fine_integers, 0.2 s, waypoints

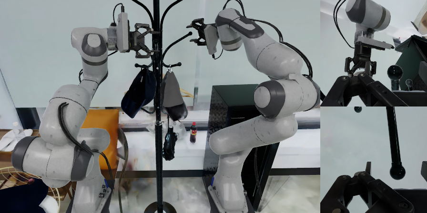R 446 -179 1525, 62 76 -17, -13 32 94, 75. L 172 -6 1533, 27 -96 -11, -35 1 -94, 75. Camera -749 -8 1703, 88 0 -47, -1 -100 -1
44605,-17915,152489,3751,19878,14991,7487,17150,-613,153260,7035,-21997,20663,7484

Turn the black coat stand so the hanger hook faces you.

44817,-17798,152548,3748,19891,14978,3345,17321,-618,153375,6870,-22025,20715,3434
